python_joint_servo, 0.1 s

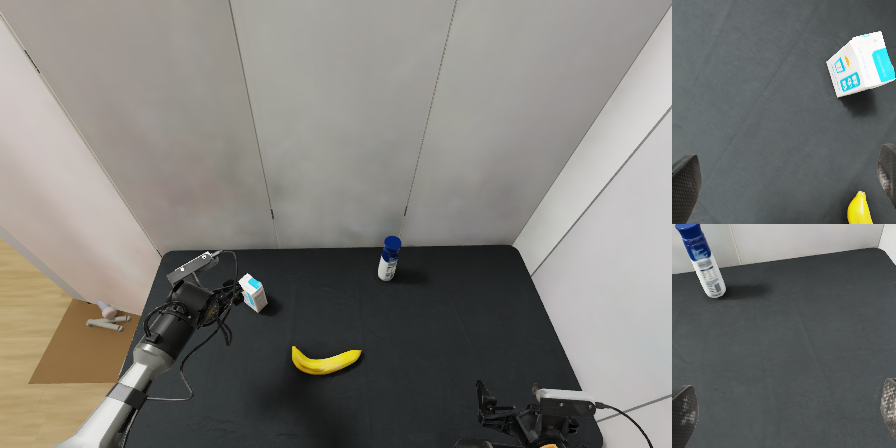R joints -8 -1 -28 3 63 -1, 110 -313 241, 85 -4 -52, -8 -100 -5, 100. L joints -19 73 -63 20 67 -59, 286 289 248, 38 19 -90, 58 -81 7, 100. Camera -63 28 948, 64 -3 -76, -3 -100 1
right.servo_j([-0.134, -0.013, -0.491, 0.060, 1.103, -0.021])
right.gripper.move(0.100)
left.servo_j([-0.329, 1.269, -1.097, 0.349, 1.167, -1.036])
left.gripper.move(0.100)

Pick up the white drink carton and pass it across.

left.servo_j([-0.363, 1.413, -1.177, 0.406, 1.154, -1.176])
